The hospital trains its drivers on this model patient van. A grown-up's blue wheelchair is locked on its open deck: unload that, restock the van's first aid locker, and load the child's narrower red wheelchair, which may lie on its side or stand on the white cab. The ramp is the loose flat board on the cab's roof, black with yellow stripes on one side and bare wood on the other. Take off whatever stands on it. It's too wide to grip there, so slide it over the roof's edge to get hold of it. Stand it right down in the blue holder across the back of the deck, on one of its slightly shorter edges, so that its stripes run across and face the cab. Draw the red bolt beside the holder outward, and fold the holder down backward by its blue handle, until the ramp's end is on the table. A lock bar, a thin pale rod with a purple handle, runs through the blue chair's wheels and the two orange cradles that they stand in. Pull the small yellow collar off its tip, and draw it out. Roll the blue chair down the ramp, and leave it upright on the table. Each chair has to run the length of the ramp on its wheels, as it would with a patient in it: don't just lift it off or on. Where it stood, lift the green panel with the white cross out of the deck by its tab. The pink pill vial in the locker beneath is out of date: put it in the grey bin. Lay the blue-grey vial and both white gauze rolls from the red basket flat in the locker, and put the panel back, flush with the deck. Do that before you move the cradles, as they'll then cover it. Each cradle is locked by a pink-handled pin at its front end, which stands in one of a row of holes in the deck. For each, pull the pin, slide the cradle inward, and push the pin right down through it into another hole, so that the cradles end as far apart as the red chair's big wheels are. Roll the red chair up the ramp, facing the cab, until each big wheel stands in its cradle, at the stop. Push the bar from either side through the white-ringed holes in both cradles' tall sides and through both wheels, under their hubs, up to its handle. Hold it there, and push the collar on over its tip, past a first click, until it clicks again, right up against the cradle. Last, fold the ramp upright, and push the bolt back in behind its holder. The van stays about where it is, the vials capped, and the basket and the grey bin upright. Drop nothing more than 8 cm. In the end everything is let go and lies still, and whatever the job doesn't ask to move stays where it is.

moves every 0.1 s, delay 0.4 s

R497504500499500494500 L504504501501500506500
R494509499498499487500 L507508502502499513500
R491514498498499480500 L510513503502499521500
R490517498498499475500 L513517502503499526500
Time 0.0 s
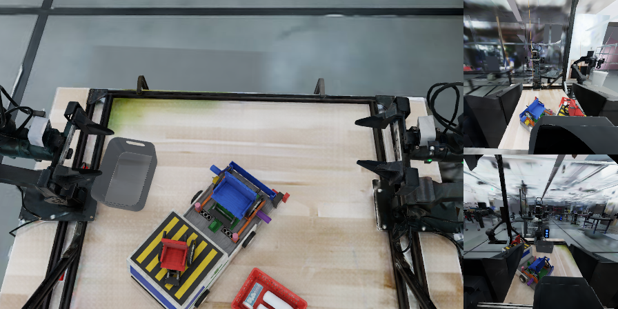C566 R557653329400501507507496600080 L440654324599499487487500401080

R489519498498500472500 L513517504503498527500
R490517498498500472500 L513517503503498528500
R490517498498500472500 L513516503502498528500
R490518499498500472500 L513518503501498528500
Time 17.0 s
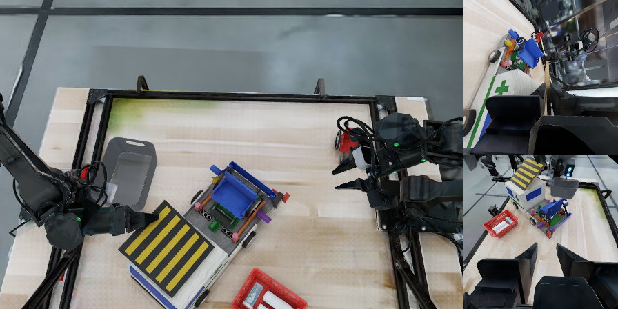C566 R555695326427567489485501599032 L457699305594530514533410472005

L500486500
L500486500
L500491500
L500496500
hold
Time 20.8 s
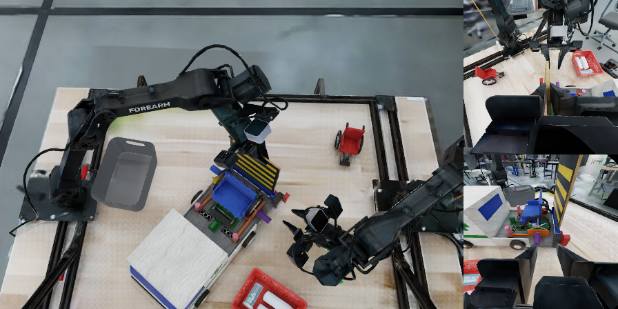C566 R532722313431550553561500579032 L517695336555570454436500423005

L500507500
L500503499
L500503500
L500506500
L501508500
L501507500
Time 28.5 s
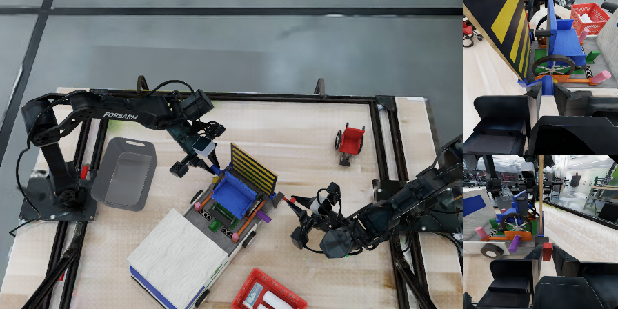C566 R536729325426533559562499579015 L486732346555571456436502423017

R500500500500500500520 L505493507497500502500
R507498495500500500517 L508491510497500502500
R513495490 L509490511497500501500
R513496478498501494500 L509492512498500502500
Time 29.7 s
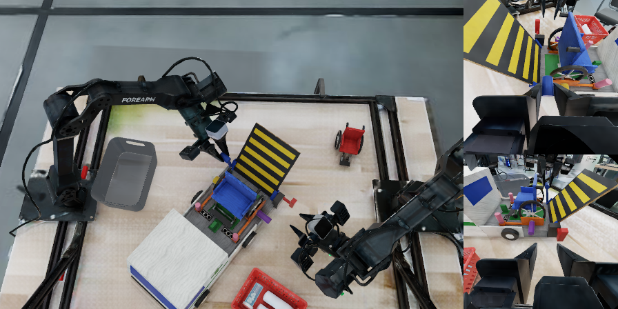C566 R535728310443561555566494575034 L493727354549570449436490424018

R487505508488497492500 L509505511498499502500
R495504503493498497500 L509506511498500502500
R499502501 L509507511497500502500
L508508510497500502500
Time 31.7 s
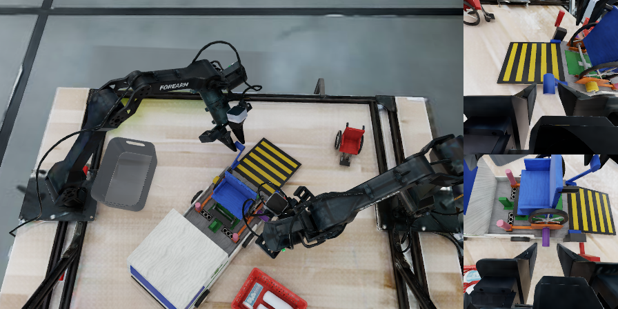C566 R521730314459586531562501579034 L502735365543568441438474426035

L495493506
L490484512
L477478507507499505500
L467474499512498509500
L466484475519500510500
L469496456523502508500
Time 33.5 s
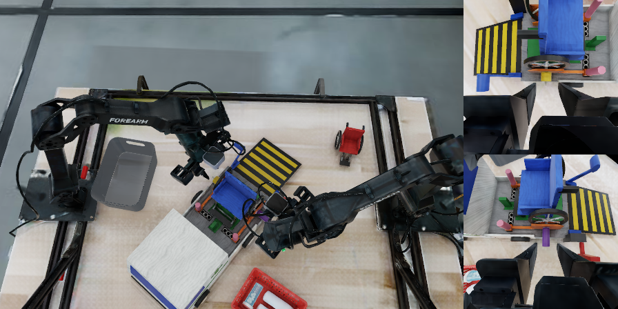C566 R521730314459586531562501579034 L484731344529592475436499423035

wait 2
R498505502 L502506499
R494510504 L504513497
R492514505 L505517496
R493516505 L506517496
R493514505 L506516496
R494514505 L505516497
R496508502500500500467 L502509498500500501464
R499503500500500500467 L501503500500500501464
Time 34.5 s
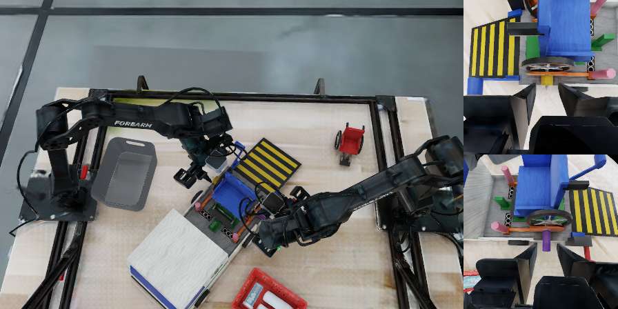C566 R519735316459586531562501578034 L486736343529592475436500423035

R500499500500500500479 L500501500500500500477
R500500499500500500485 L500501500500500500480
R499500500500500500485 L499501500500500500480
R499499500500500500485 L499501500500500500480
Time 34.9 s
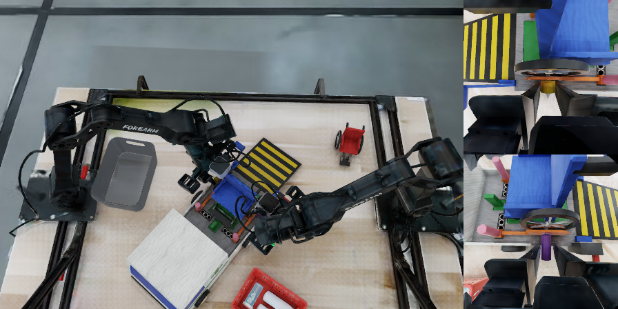C566 R517738317459586530562502578016 L487740342528593475436499423021

hold
hold
hold
hold
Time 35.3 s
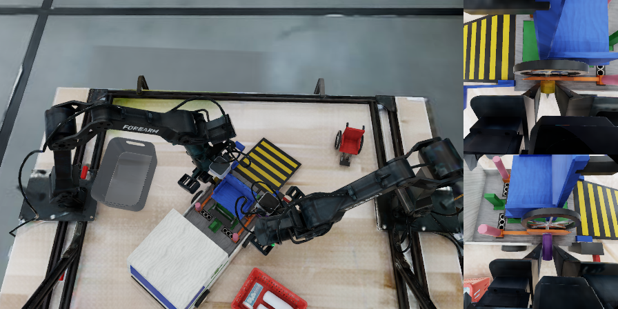C566 R517738317459586531562501578016 L487740342529593475436499423021

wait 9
L496500503
L493500506
L491500507
L490500508
L490500508
L489500507
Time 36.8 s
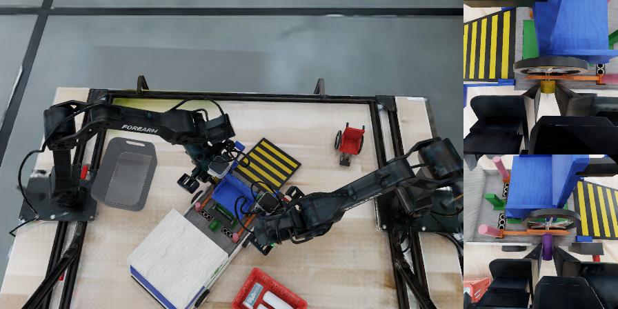C566 R517738317459586531562501578016 L486740343529592475436499423021

R507501495 L490500508
R514501490 L491500507
R517501487 L495500504
R517501487
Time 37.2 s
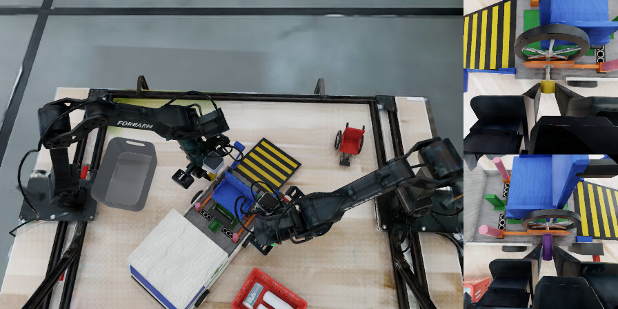C566 R517738317459586531562501578016 L482741346529592475436499423021

R519502486
R519501485
R524501482
R527500479499500499490
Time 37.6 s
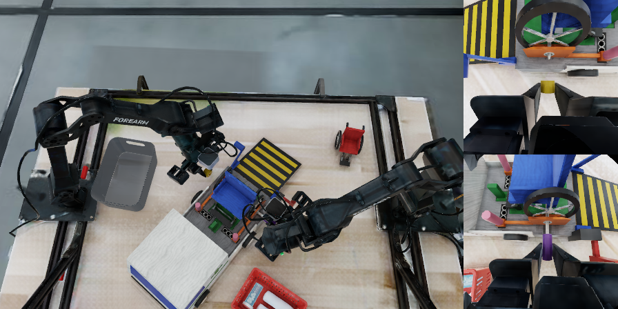C566 R523738313459586531562501579016 L479741348529593475436499423021

R529501478
R529501478
R529501478
R528500478
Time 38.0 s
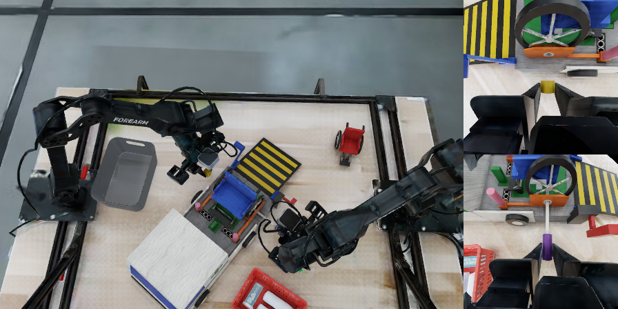C566 R532738305459586531561501579016 L479740348529592475436499423021

R529501478
R530501478
R525500481
R520500484
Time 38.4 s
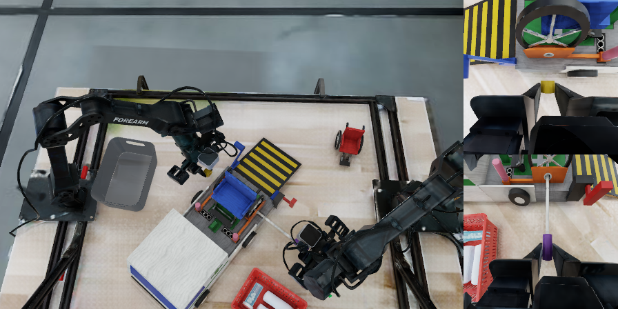C566 R543738296460586531562501579016 L480740348529592475436499423021

R510500492
R503500498
hold
hold
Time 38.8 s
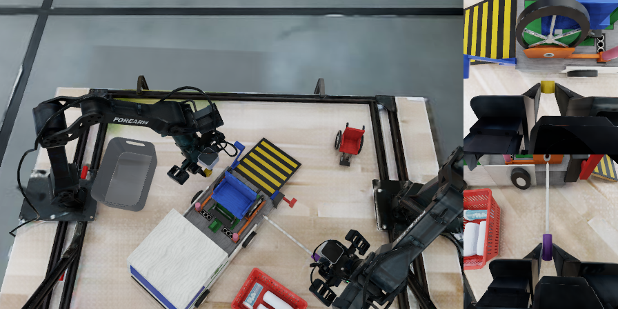C566 R552738288459586531562501579016 L480740348529592475436499423021

hold
hold
hold
hold
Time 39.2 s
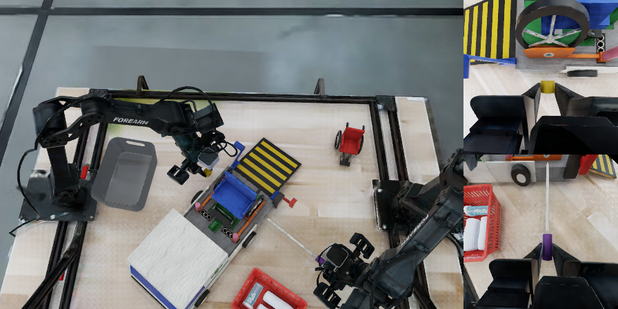C566 R553738287459586531562501578016 L480740348529592475436499423021

R503510497499500499490 L499505511500505500490
R505519495 L497509520500510501490
R507526495 L495513536500516500490
R507527494 L494516544501520500490
R504522497 L495517541500519499490
R501515499 L496516534500516499490
R500507500500500499520 L499514518500509500490
R500502500500500499520 L500513508500503500490
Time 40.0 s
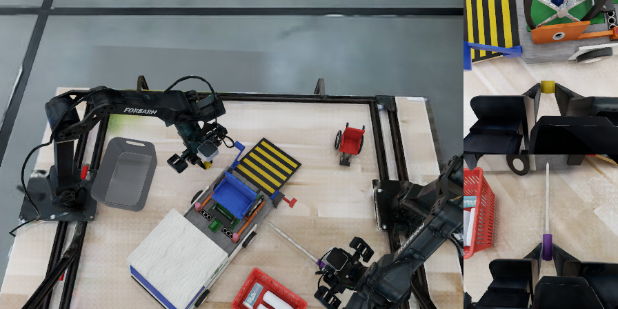C566 R556747285460586531562501579016 L478745361523592469422499438021

R501501501500500500517 L500508500500500500519
L500503500500500500519
L499502500500500501517
hold
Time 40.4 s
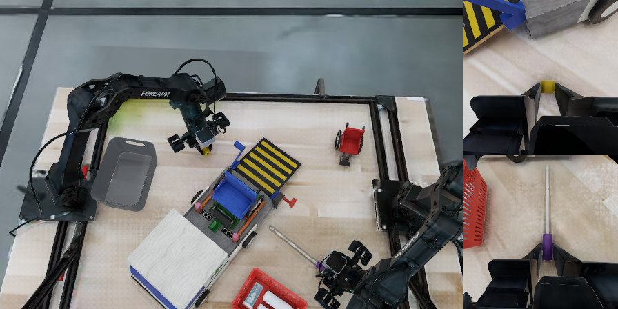C566 R556751285460587530562501578032 L477751369519592466413499450021

hold
hold
hold
hold
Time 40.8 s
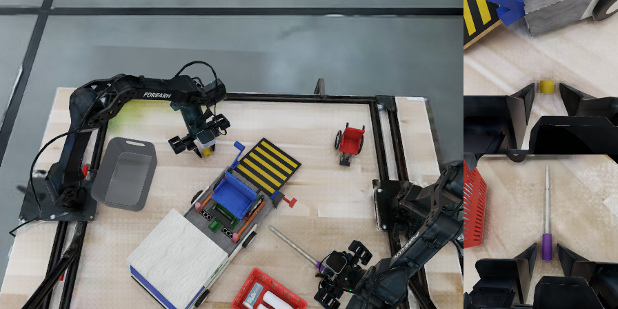C566 R556751285460586530562501578035 L477752369519592466413499450039

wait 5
R504492497 L498489504
R508483494 L496479507
R506470496499501499500 L494474509
R502462499499502498500 L493476509
R486460511499502495500 L497486506
R472462522498502493500 L499495501
R462464527497501493500
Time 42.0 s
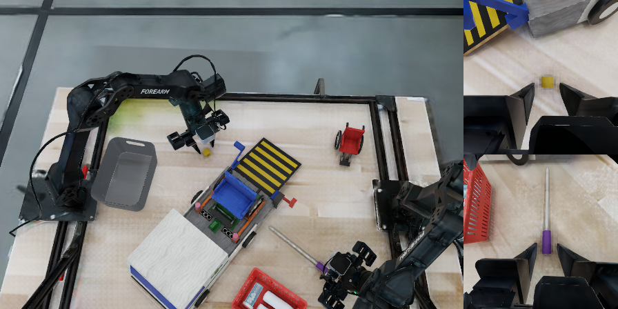C566 R558745284460587530562501578035 L476746371518592465414498450039

R461465526497500494500
R460467527497499495500
R460468528497499496500
R460470530497499497500
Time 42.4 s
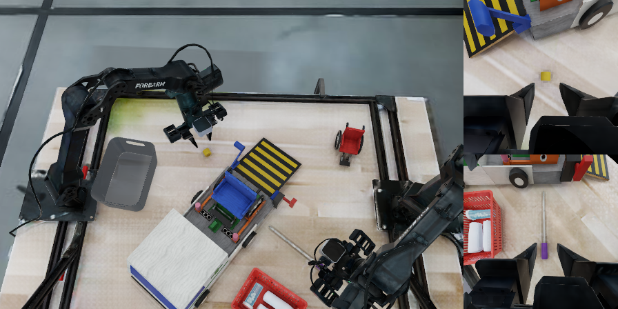C566 R549730291469591529565498576035 L475742373518592466413499450039

R460472531497499498500
R460474533497498498500
R460476535498498499500
R461480537498499499500
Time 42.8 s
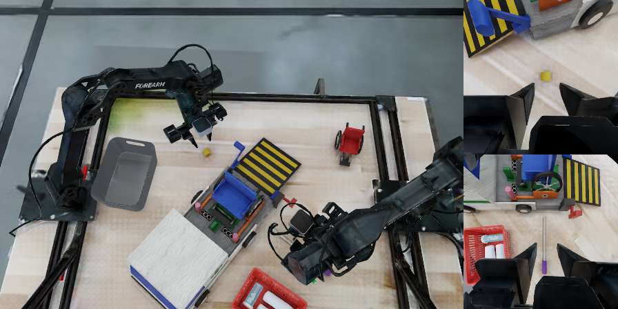C566 R533718302475594524564497577035 L475742373518592466413499450039

R461483539498499500500
R463490537497499500500
R467496533
R475503522498500499500
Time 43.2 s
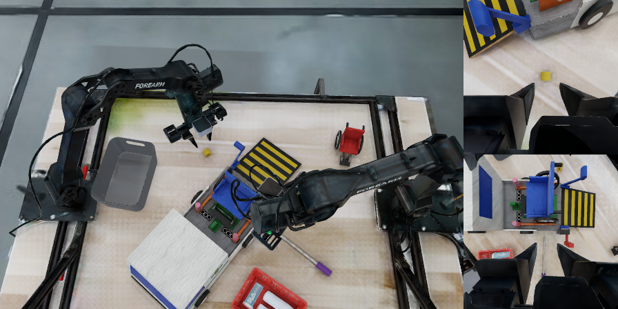C566 R517709317477595520562499578035 L475742373519592466413499450039

R482509514
R491506505
R497501502
R499498500
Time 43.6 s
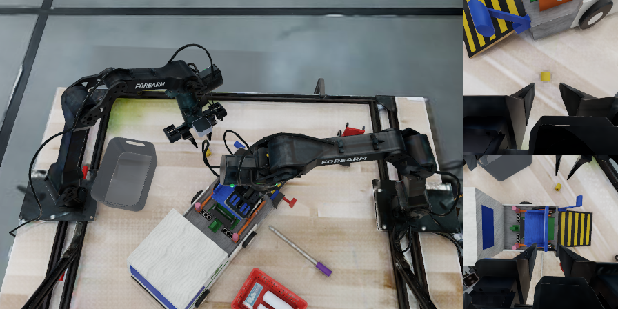C566 R505708331477596517562501578035 L475742373519592466413499450039

hold
hold
hold
hold
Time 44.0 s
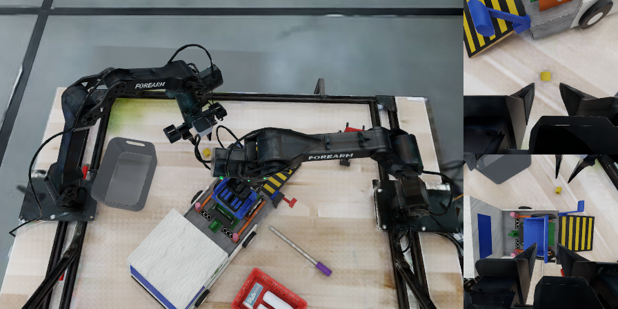C566 R503710332478596516562502578035 L475742373519592466413499450039

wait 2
R498506501
R497512501
R496518503
R496518504
R497517503
R497516502
R498510502499501500466
R499504500499500500466
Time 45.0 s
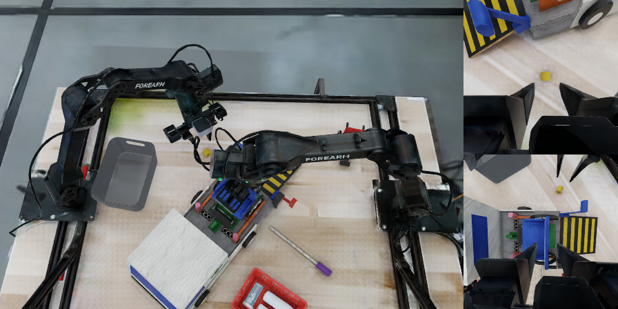C566 R502715333478596516562502578035 L475742373519592466413499450039

R500501501500500500478
R501501500500500500494
R501501499500500500494
R500500500500500500494
